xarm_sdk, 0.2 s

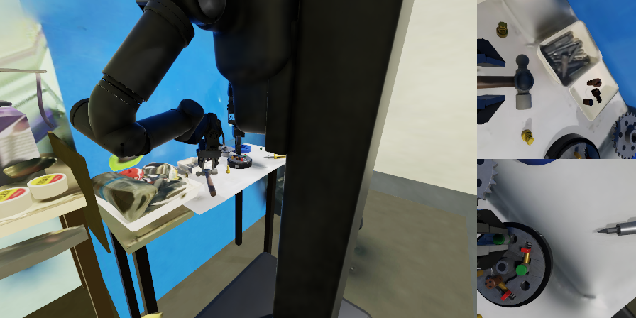R 273 -229 59, 1 0 -100, -75 67 -1, 14. L 220 15 69, 44 -24 -86, -57 -82 -6, 35. Camera -402 537 393, 62 -70 -35, -75 -66 0
right.set_servo_cartesian([273.4, -229.0, 59.1, -179.7, 0.2, -131.7])
right.set_gripper_position(108)
left.set_servo_cartesian([220.1, 14.6, 68.6, -176.3, -30.0, -36.3])
left.set_gripper_position(279)

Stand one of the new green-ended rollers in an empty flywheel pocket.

right.set_servo_cartesian([272.0, -229.3, 55.8, -179.8, 0.2, -131.6])
right.set_gripper_position(0)
left.set_servo_cartesian([220.2, 14.6, 68.6, -176.3, -30.0, -36.3])
left.set_gripper_position(283)
